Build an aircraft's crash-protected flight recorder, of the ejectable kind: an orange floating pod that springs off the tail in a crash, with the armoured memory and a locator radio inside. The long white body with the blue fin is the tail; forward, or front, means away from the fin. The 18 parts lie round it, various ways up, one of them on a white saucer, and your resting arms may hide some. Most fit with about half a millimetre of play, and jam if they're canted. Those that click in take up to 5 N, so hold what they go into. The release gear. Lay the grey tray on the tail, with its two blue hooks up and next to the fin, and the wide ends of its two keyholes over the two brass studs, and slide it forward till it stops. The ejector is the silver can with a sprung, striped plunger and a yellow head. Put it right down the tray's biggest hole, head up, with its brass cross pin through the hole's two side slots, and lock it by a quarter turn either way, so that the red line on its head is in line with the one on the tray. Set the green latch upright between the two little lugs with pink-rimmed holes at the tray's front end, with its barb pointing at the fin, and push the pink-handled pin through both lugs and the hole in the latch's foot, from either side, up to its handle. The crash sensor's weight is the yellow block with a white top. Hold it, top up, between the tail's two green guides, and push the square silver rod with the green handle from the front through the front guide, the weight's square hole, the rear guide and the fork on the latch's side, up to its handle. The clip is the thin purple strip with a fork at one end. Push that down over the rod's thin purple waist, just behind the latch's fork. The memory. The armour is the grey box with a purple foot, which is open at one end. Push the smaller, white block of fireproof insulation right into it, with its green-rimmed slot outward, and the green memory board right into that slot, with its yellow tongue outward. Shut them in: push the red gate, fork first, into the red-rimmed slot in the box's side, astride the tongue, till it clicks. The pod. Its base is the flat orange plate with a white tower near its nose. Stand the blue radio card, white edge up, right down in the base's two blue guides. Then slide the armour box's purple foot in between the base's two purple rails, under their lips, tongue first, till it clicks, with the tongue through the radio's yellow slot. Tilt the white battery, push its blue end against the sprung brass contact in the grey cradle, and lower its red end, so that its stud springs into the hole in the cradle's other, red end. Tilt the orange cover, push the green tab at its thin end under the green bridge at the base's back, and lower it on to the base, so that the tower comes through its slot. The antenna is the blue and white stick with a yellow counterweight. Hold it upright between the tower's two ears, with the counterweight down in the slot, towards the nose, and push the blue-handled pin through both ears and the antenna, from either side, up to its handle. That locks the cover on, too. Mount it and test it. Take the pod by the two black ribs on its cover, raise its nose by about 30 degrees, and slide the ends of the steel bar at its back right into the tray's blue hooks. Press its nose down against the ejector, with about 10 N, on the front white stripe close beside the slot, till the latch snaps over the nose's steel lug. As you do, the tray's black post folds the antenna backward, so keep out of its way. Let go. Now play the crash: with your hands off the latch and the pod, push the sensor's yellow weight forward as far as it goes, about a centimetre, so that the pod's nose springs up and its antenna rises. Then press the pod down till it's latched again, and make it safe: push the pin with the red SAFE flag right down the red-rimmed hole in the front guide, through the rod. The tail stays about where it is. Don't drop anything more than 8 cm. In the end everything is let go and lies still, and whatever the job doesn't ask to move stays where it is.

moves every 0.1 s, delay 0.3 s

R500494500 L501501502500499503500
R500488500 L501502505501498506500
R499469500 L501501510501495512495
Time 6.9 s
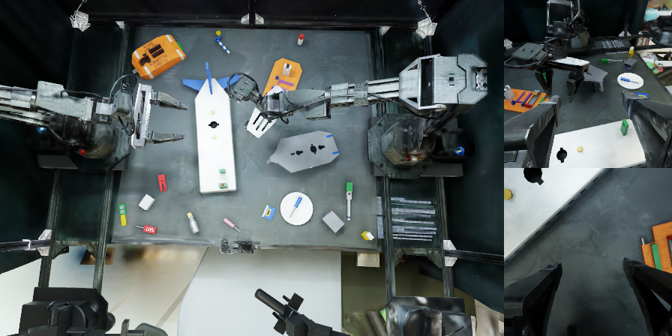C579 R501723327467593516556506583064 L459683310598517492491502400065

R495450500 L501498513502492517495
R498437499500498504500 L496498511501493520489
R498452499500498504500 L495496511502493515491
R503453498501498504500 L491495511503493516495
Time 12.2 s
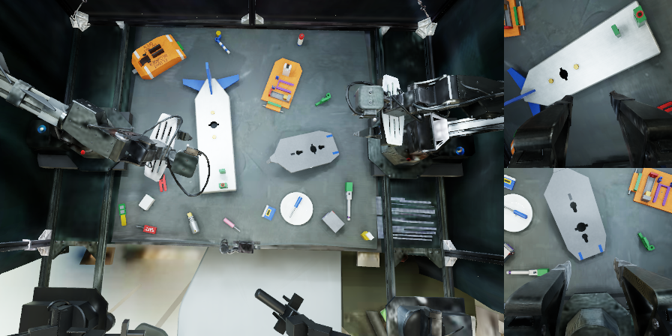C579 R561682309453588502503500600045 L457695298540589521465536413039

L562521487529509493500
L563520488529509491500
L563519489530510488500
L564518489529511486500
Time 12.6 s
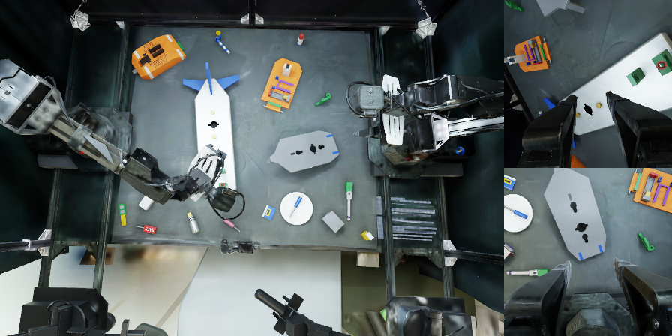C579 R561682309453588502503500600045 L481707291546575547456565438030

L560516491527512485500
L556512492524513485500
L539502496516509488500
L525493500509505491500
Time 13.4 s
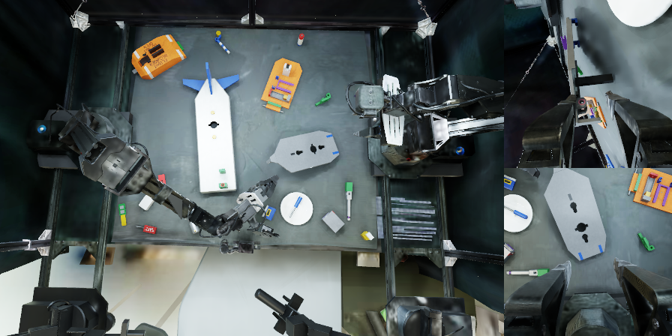C579 R561682309453588502503500600045 L516727283573532561465593494030

L502482506499498496500
L502482506499498496500
L502482506499498496500
L502482506499498496500
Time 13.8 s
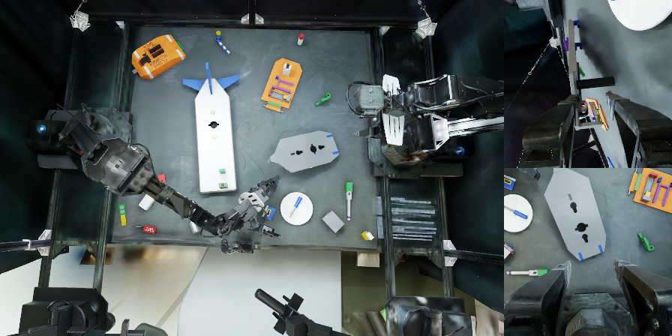C579 R561682309453588502503500600045 L517727283573530561466594494030

L502482506499498496500
L502482506499498496500
L502482506499499496500
L502483505499499497500
L501484504499499497500
L501483504499499497500
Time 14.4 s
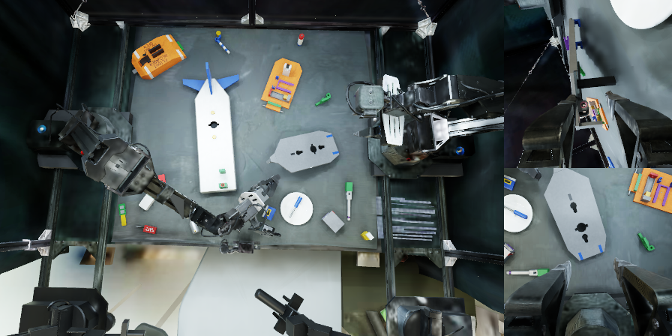C579 R561682309453588502503500600045 L517727283573530561466594494030

L501483504499499497500
L501483504499499497500
L501483504499499497500
L501483504499499497500
L501483504499499497500
L500486504
L500491503
L499496502
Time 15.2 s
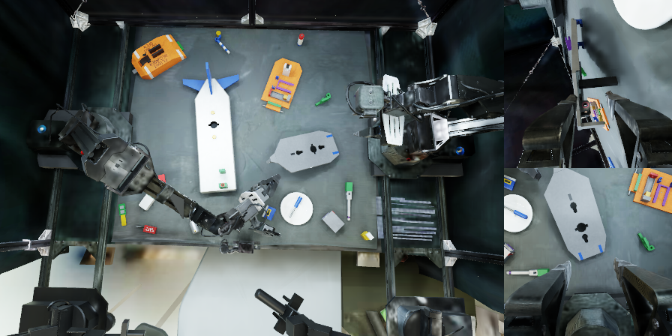C579 R561682309453588502503500600045 L517726284574529561467594494030

L499497501
L499497501
L499498501
L501497503
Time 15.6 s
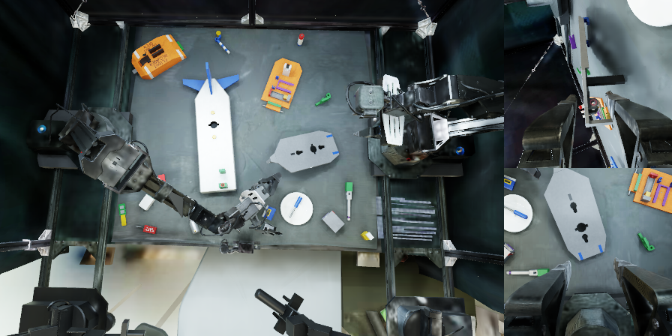C579 R561682309453588502503500600045 L517724284574529561469595494030

L504498505
L509499509499499499500
L513500513
L511500510
L510503508
L510506506
L510508506501500500500
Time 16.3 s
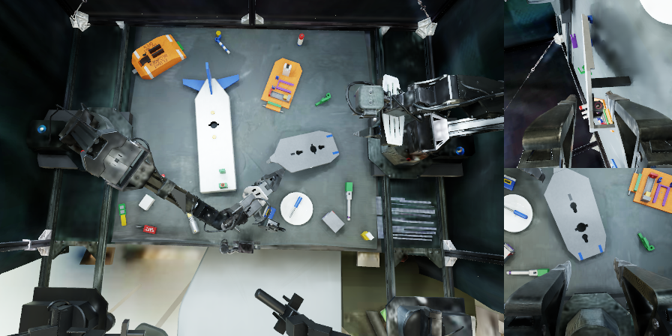C579 R561682309453588502503500600045 L520723287573529562470595492030

L507507504
L506507504
L506507504
L507507505
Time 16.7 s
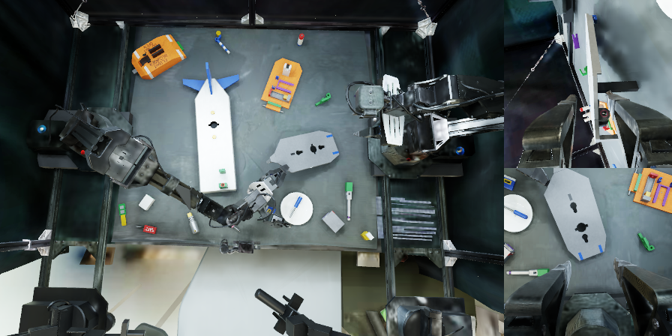C579 R561682309453588502503500600045 L523723290573528562471595492030

L507507506
L506507504
L505506502
L503506500
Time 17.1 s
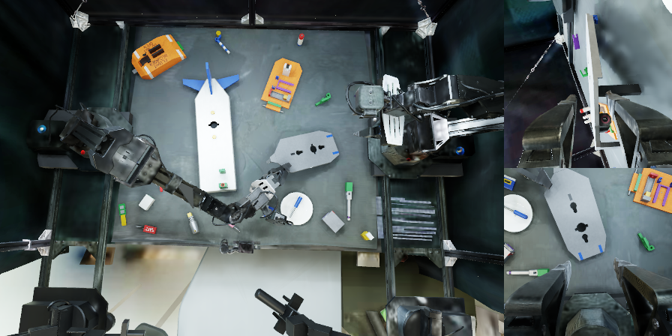C579 R561682309453588502503500600045 L525724291574528562471595492030

L502505500
L501505500
L501504499
L501504500
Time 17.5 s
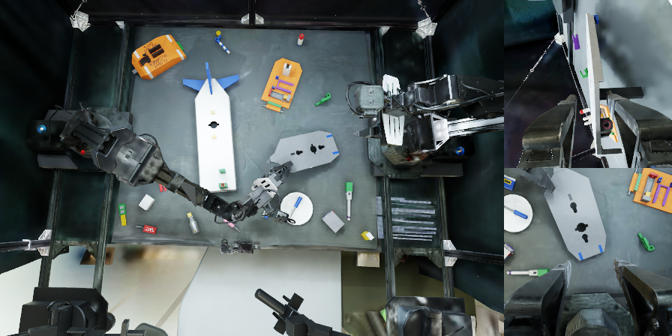C579 R561682309453588502503500600045 L526724292573528562471595492030

L501504500
L501504500
L501504500
L501504500
L501504500
L501502500
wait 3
L500501500500500500470
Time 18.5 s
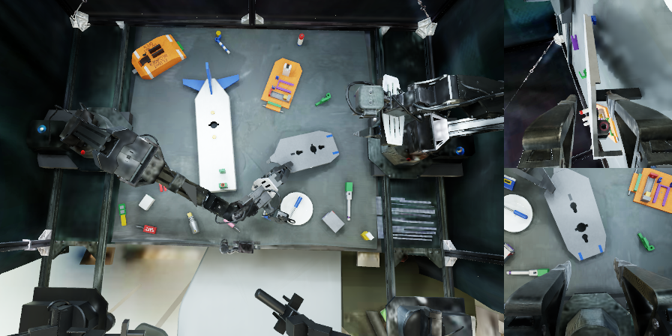C579 R561682309453588502503500600045 L526725292573528562470595492030

L500501500500500500470
L500501500500500500484
L500500499500500500495
L500500499500500500496
L500500499500500500496
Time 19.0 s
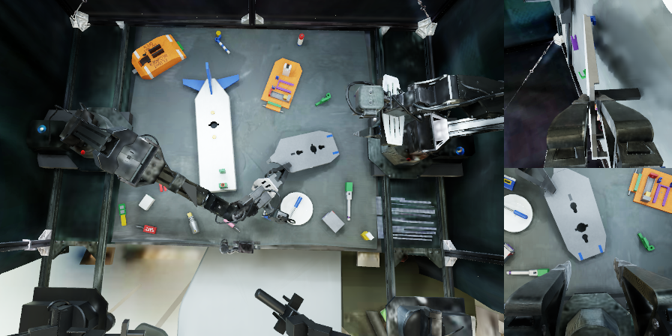C579 R561682309453588502503500600045 L526725292573528562470595492005

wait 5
L500498500
L500496500499500501495
L500487500497499503496
L500478500495499505495
L499463501490499510495
L500450502486499513495
L501440500482499514495
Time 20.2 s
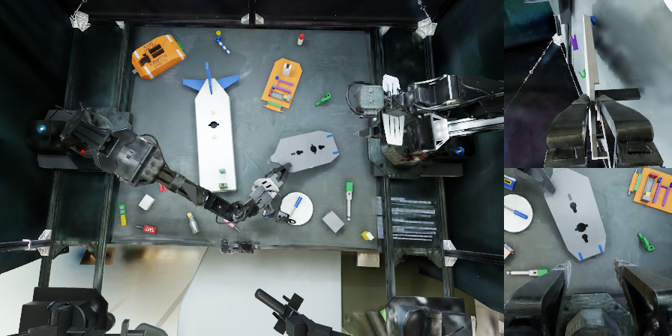C579 R561682309453588502503500600045 L526724292572530562467594492005

L502435500481498513495
L500442499487502513495
L498451498493507514496
L496467498504514514496
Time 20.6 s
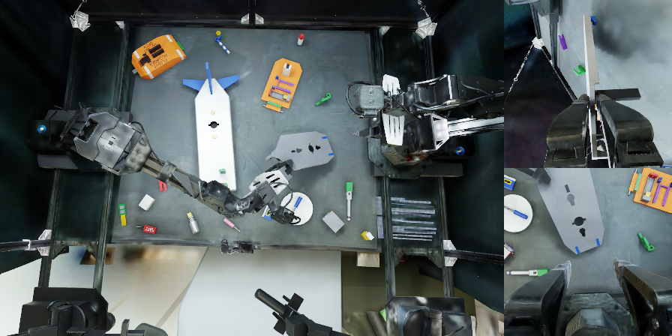C579 R561682309453588502503500600045 L526712292563552557448583481005

L494479498512519514495
L493486498518523514496
L491491499521525515496
L490493496522526515496
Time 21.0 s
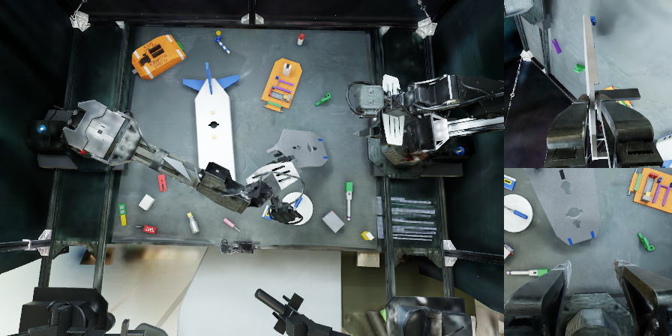C579 R561682309453588502503500600045 L525701292556566551431571484005

L490493495522526515496
R496500500498502501500 L489494493522526515495
R492502501496505502500 L489494494522526515495
R480503501491511504500 L489495495523525515495
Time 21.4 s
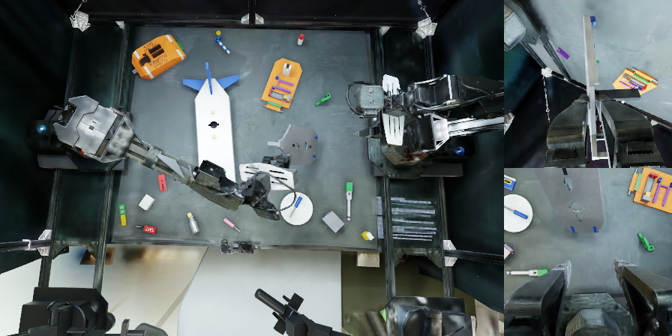C579 R561682309453588502503500600045 L522701293557564551418550528005

R470505502486516506500 L489495496523525515495
R461506500482519508494 L489495496523525516495
R458508499479520509494 L489495496523525516495
R456509494478519510494 L489495497523525516495
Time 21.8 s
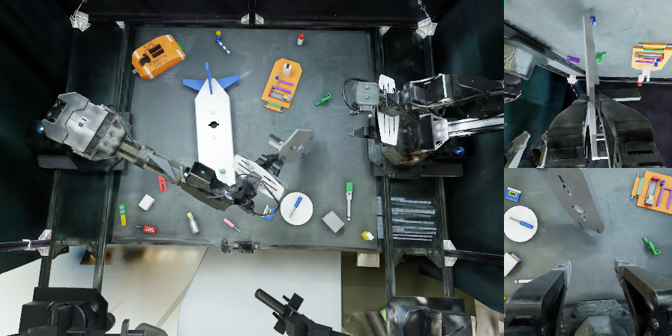C579 R556682309449586499510507599045 L518702293559562552425519564005

R455509491477518510500 L489497497524525516495
R457508486478516509500 L489497496524525517495
R461508484479514508500 L489498496525525517495
R474507486485509505500 L488497496525525517495
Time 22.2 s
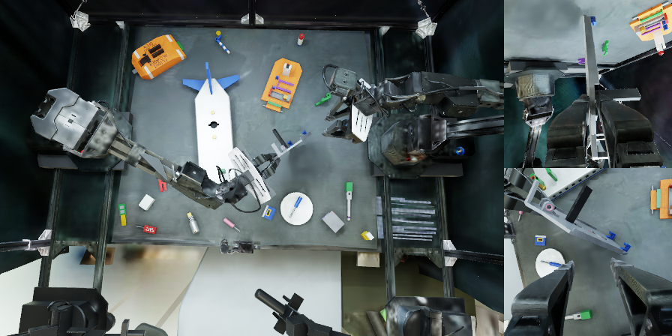C579 R541683307438578491530533590037 L515702293562559552448482583005

R485505490490505503500 L488497496525525516495
R495503495495502501500 L488498497525525517495
R500503498 L489498497525524517495
R502502499 L490498497524523516495
